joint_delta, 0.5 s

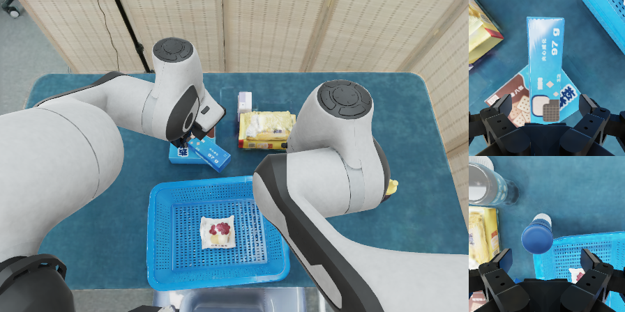R joints 12 -7 4 -140 1 133 56, 455 -120 217, 1 0 -100, -100 -8 -1, 85. L joints -6 18 -5 -119 2 137 66, 573 138 137, -1 0 -100, -83 56 1, 85. Camera 239 3 854, 36 3 -93, 9 -100 1

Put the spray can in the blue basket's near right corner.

R492532494530491496498500
